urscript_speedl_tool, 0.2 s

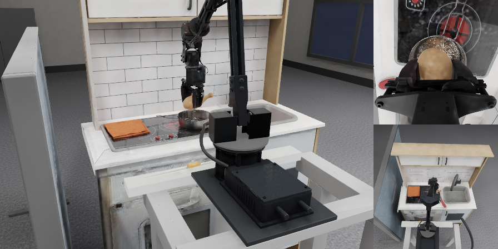R 14 253 840, 1 100 -2, -54 2 84, 44. Camera 391, 0 36 93, 100 0 0

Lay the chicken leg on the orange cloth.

speedl(in_tool([0.134, 0.059, -0.002, -0.01, 0.01, 0.04]), a=5)
rq_move(255)
